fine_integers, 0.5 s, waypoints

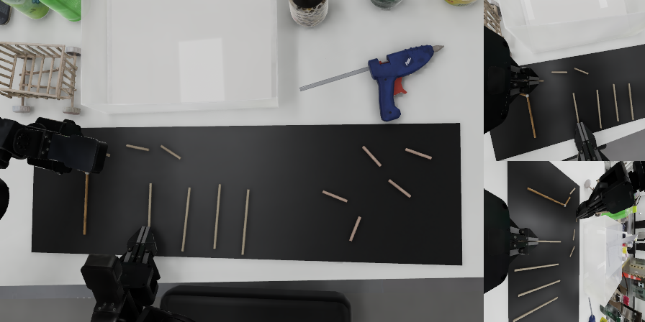R 357 101 22, 71 -2 -70, -4 -100 -1, 3. L 510 190 44, -5 -20 -98, -97 23 0, 3. Camera 444 -207 862, 5 16 -99, -1 -99 -16
35747,10081,2208,28912,-556,12092,295,51018,18987,4355,18376,-23325,1961,323

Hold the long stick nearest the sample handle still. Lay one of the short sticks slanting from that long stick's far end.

35687,9970,2196,28904,-557,12090,0,47219,12273,3373,14387,-25703,1631,0
